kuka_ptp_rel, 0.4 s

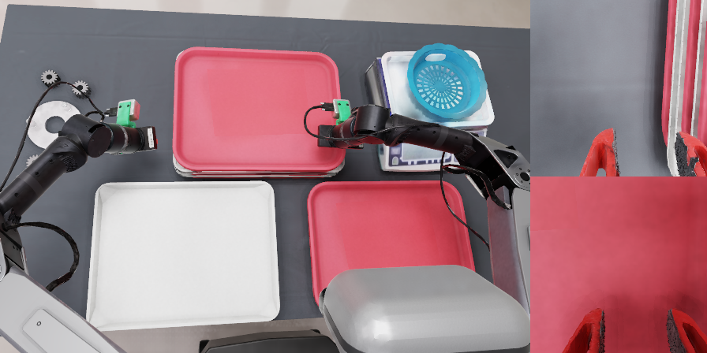R joints 29 159 -86 -24 -79 78, 517 -93 115, 23 5 -97, -4 -100 -6, 24. L joints -26 127 -94 -1 51 -31, 530 350 102, 28 -34 -89, -2 -94 35, 24. Camera 183 206 1010, 27 -14 -95, -7 -99 13

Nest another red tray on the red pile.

R: PTP_REL {A1 0.40, A2 0.62, A3 -3.92, A4 0.12, A5 0.32, A6 -3.33}
R: GRIP(25.3)
L: PTP_REL {A1 -0.54, A2 2.99, A3 -4.46, A4 -2.88, A5 -0.08, A6 2.35}
L: GRIP(24.6)
